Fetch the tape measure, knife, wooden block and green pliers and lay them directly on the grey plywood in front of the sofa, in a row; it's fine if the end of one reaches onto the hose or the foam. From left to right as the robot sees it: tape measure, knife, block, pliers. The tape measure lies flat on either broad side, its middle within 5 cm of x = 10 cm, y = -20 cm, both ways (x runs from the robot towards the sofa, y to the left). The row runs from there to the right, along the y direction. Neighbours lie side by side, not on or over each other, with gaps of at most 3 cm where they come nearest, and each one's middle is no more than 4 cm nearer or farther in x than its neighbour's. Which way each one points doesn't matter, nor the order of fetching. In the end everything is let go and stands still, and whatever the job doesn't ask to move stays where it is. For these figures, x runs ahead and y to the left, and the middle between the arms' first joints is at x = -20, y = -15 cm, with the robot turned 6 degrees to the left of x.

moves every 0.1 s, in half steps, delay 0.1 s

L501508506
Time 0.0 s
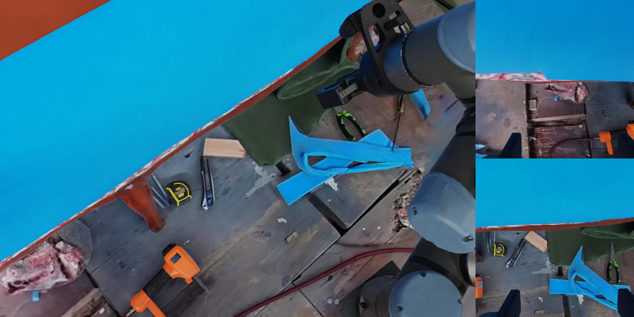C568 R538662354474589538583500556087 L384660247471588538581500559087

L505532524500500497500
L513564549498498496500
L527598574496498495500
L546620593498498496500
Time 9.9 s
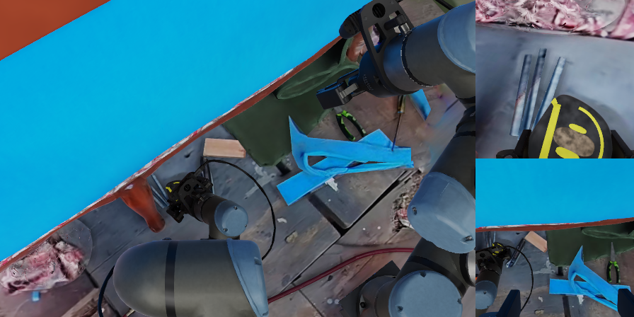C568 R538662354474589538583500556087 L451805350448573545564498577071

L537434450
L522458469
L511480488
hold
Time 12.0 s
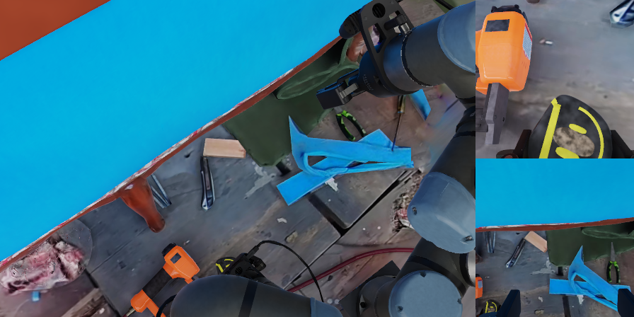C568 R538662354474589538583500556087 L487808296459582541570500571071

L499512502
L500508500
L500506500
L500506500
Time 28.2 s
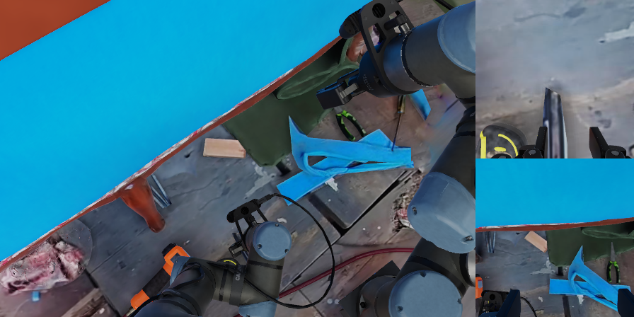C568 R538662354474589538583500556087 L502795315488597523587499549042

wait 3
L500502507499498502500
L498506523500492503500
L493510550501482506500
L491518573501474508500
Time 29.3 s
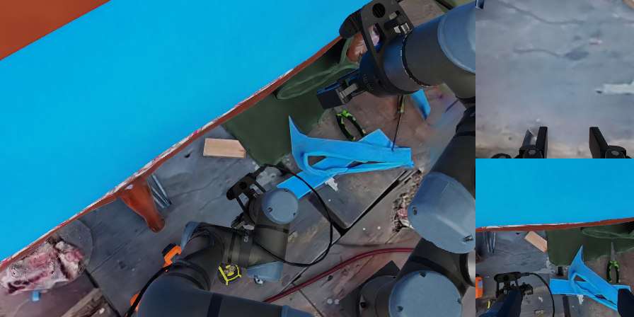C568 R538662354474589538583500556087 L498798335476595520572504569042

L480520629511450518500
L481518625513450519500
L482514620516450519500
L481510610519454519500
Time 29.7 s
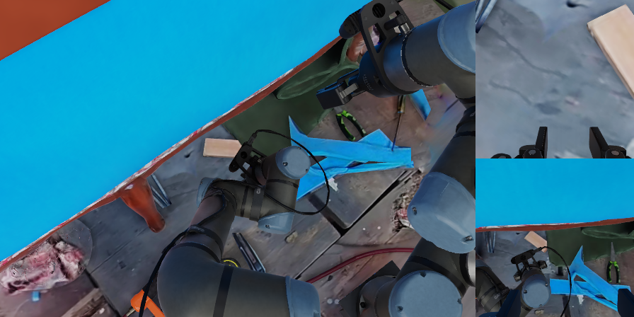C568 R538662354474589538583500556087 L495801358459590516546505588042

L481506600519456519500
L484502587519460519500
L486500574520464517500
L489500559518470516500
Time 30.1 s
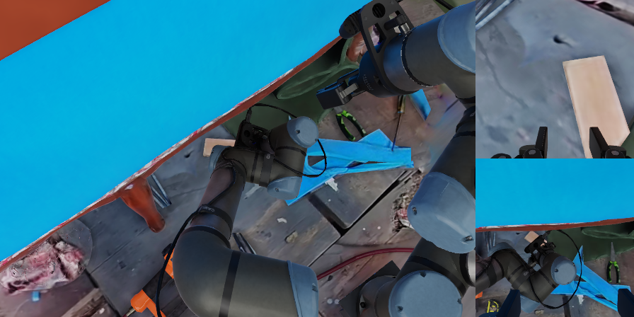C568 R538662354474589538583500556087 L491801377445583513520498598042

L491498546516474512500
L494498532511482508500
L497500518508490506500
L500504507
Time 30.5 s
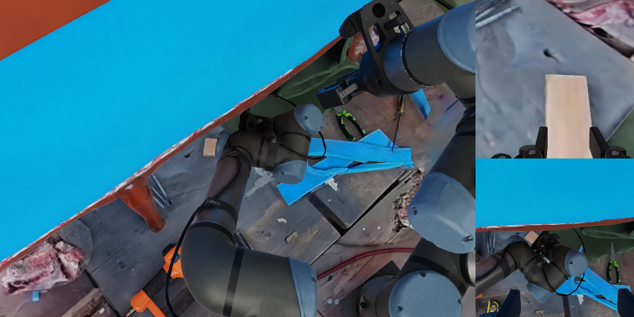C568 R538662354474589538583500556087 L489800385438577512506489599042

L502504501
L503504500
L501504498
L503504500
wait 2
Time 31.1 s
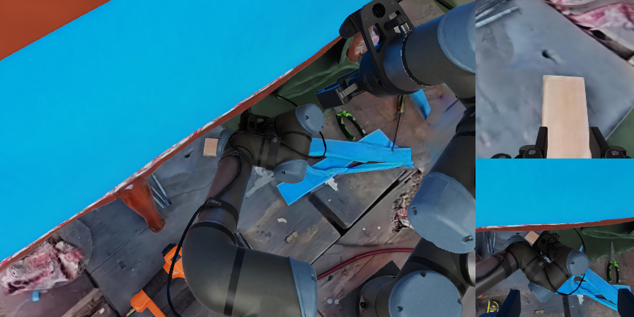C568 R538662354474589538583500556087 L489801385437576512505488599042

hold
hold
L493506500500500500534
L488512499500500500534
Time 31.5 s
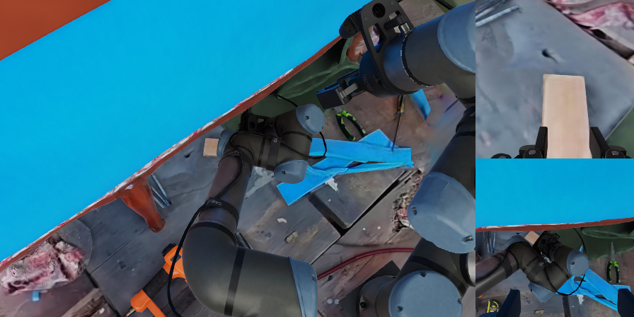C568 R538662354474589538583500556087 L489801385437576512505488599042

L484516501500500500533
L484516501500498500520
L489510502500498500506
L489508502
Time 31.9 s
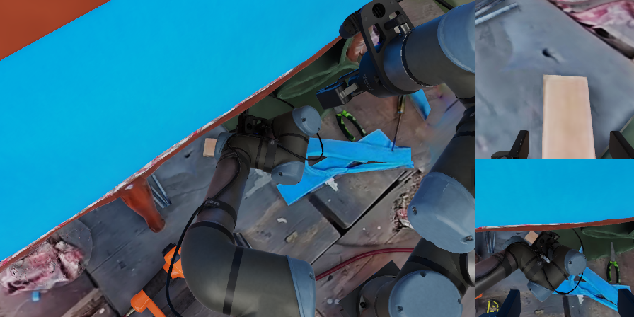C568 R538662354474589538583500556087 L487804385437576512505488599076

L489508502
L489512502
L490512500
L490510500
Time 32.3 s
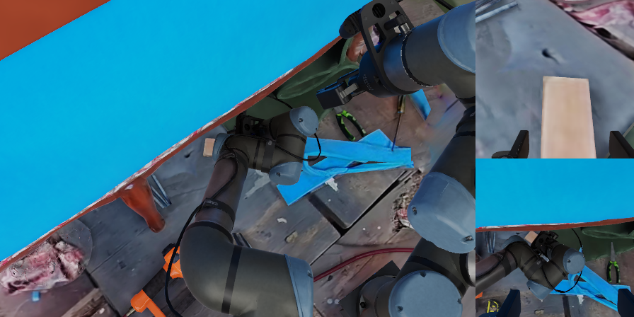C568 R538662354474589538583500556087 L486805385437576512504488599076

L490506503
L492508501
L492508501
L492506501
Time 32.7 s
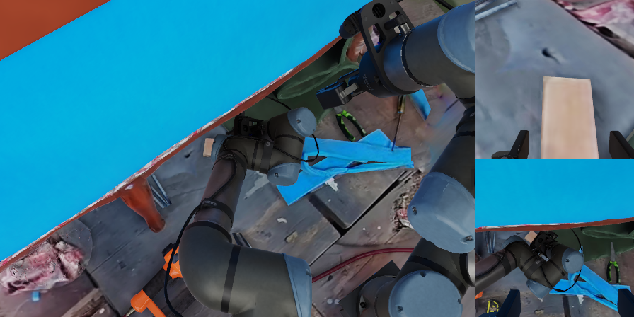C568 R538662354474589538583500556087 L485807386436576512504488599076

L492506501
L494506501
L494506501
L494504501
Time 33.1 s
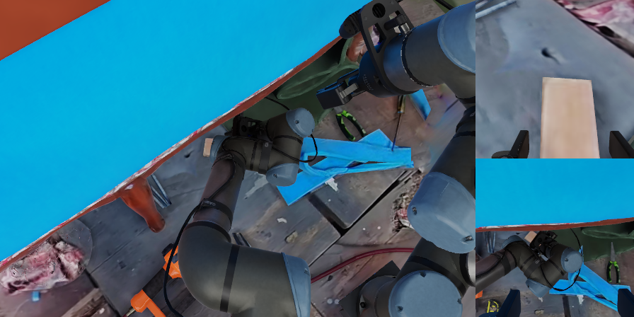C568 R538662354474589538583500556087 L484808386437576512504488599076

L493502502
L493504502
L493506500
L494504501
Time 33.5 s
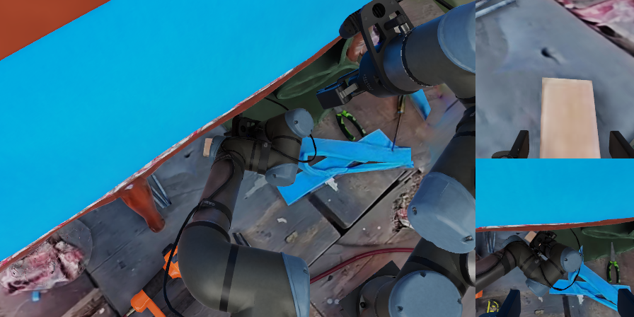C568 R538662354474589538583500556087 L483808386437576512504488599076

L493504500
L493504502
L493504502
L494504501
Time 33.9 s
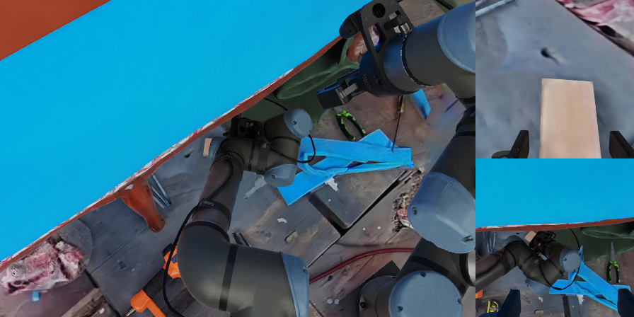C568 R538662354474589538583500556087 L483809386437576512504488599076

hold
hold
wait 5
L500500500498500499460
L500500500500500500460
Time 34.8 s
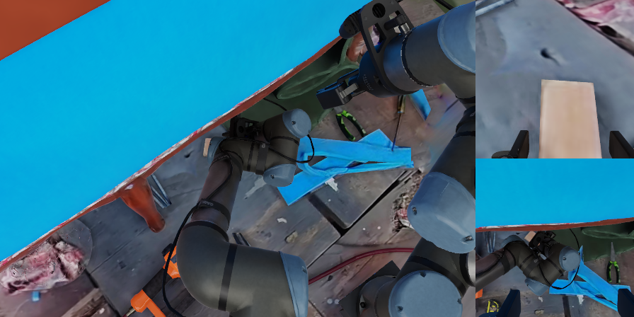C568 R538662354474589538583500556087 L482809386436576512504488599076

L500498500500500500460
L502498501500500500460
L503500500500500500460
L503500500500500500460
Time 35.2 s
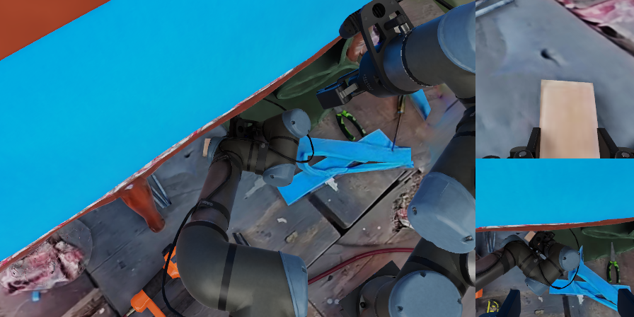C568 R538662354474589538583500556087 L482809386437576512504489599054

L502500501500500500460
hold
hold
hold
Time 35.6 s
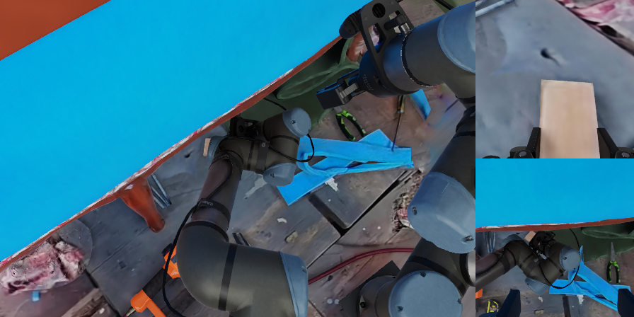C568 R538662354474589538583500556087 L482809386437576511504489599054

hold
L500486500
L500470500
L512438469
L527416443
L539404419
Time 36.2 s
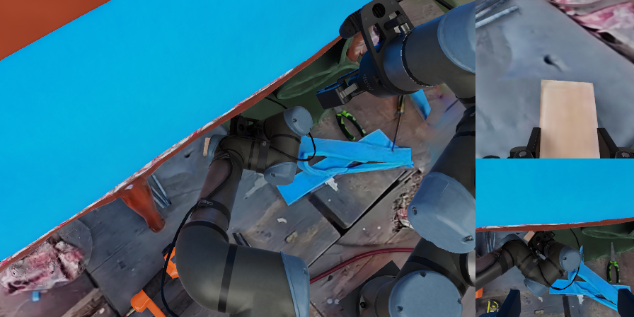C568 R538662354474589538583500556087 L483803383437576511504489599054

L539404422
L525438452
L511470481
hold
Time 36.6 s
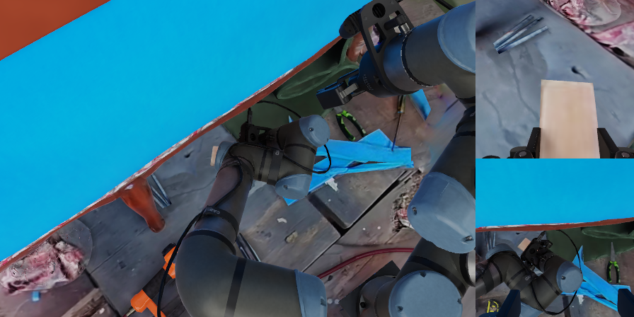C568 R538662354474589538583500556087 L489789371437576511504489599054

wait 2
L501502498500502500490
L509510491498508499490
L519522481498514496490
L532534469496522495490
L539540459495528494490
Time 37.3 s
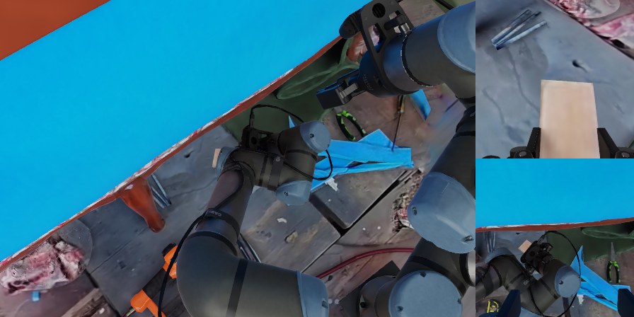C568 R538662354474589538583500556087 L491792369438577514510490599054

L546546447494536495490
L549546437492540494490
L551548426494544495490
L553542417494548495490
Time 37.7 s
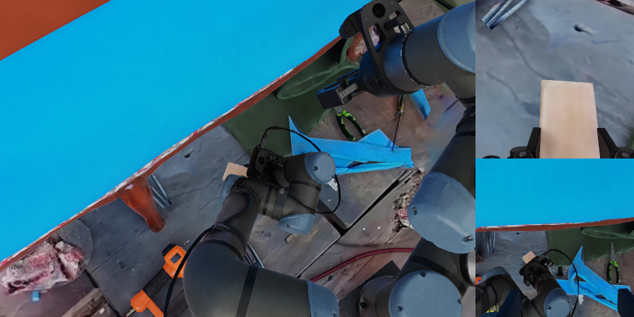C568 R538662354474589538583500556087 L499801359445580524532493595054

L552536409495550496490
L548526404495552496490
L545520401497550498490
L539510402497548500490
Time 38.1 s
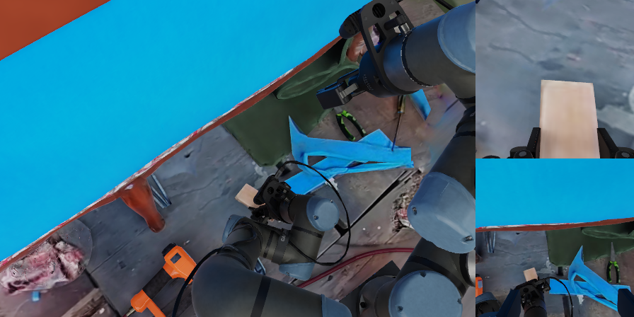C568 R538662354474589538583500556087 L508808342457583537559495580054

L534502406500546503490
L528494411500542503490
L523492420502538501490
L518488434502530501490
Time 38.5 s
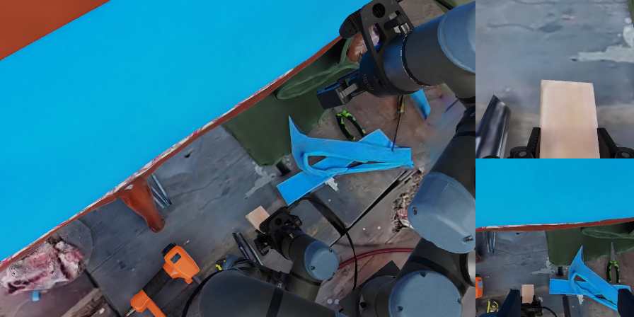C568 R538662354474589538583500556087 L514809325468582547580496560054

L512490449502524501490
L507490470500514503490
L504494488502506501490
L503496500
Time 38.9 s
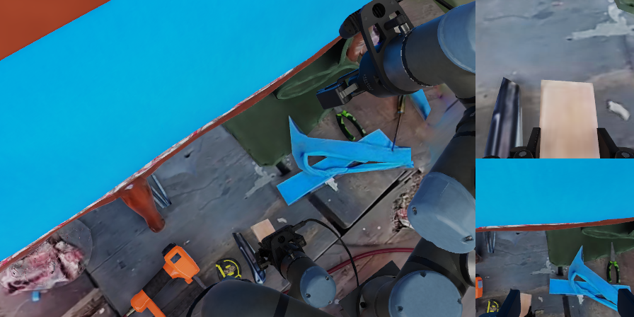C568 R538662354474589538583500556087 L516808316474582551587497549054

hold
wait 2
L500506500
L500510500
L500512500
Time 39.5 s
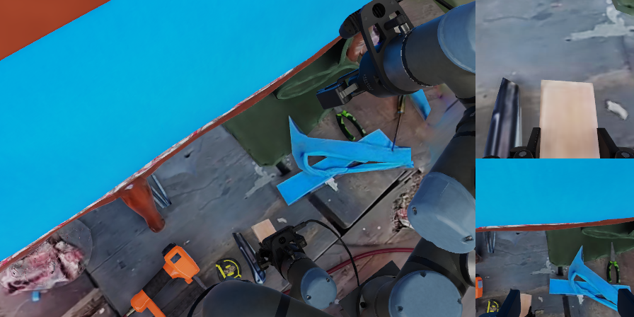C568 R538662354474589538583500556087 L516808316474582552587497549054

L502510501
L502508501
L502506501
L500506500
